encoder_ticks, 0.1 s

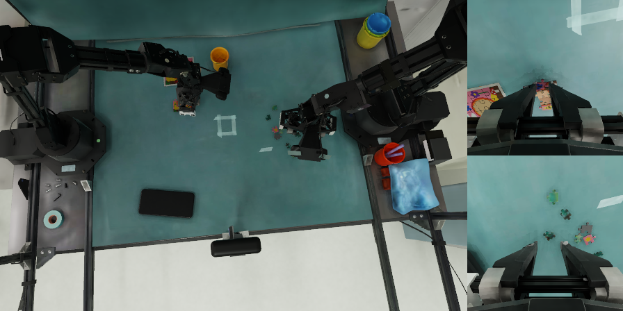R joints 8 -6 51 0 45 -69, -34 -228 41, 1 0 -100, 22 98 0, 33. L joints 15 19 19 0 52 25, 104 92 27, 0 1 -100, -98 18 1, 17. Camera -271 -8 861, 21 -1 -98, -10 -100 -1
2143,1983,2623,2047,2563,1258,33,2218,2268,2263,2047,2636,2338,17

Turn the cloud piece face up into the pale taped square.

2143,1983,2623,2047,2563,1258,33,2266,2240,2304,2044,2616,2282,13
